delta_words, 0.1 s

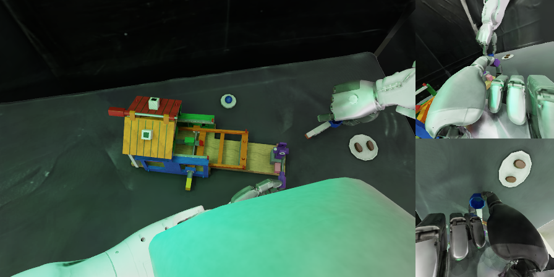R 340 735 394, 9 96 28, 96 -1 -28, 34, tips -48 -73 199, -46 -118 200, -25 -78 97, -5 -81 92, 14 -86 82. L 169 707 207, 82 -37 43, 45 89 -10, 13, tips -43 83 192, -43 105 193, -27 76 99, -5 78 94, 13 84 84. Camera 799, 0 91 42, 100 0 0

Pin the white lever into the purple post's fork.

R left 3 up 10 near 4 cw 2 tipleft 1 close 17t500500500m500500500 L right 0 tipaway 0 close 13l500500500
